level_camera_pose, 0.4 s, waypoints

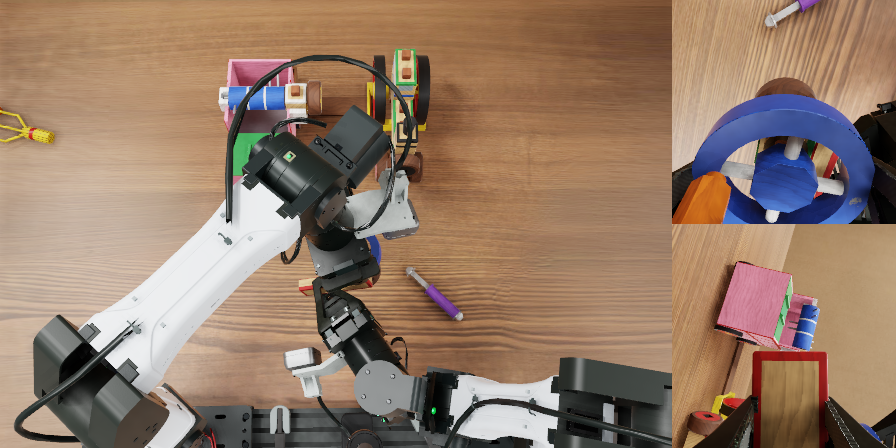R -21 762 162, -53 19 82, -26 -96 6, 31. L 14 706 200, 26 96 -5, 29 -13 -95, 77. Camera 905, -1 95 32, 100 1 0
R495690290447519582474404506031 L504677300526596495529487405077

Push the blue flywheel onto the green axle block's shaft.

R495690290447519582474404506000 L504677300526596495529487405036
